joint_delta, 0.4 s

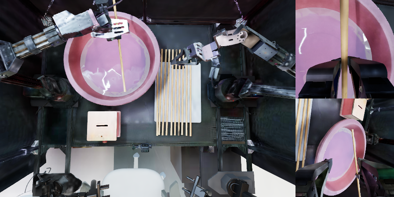R joints -32 -28 24 40 61 -147, 66 -123 312, -21 73 -65, -17 63 76, 50. L joints 26 -2 3 11 72 -70, 214 120 237, 29 -18 -94, 3 -98 20, 5. Camera -123 -1 862, 9 -2 -100, 0 -100 2

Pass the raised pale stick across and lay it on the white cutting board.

R503502501499497501501 L411518471453383321495
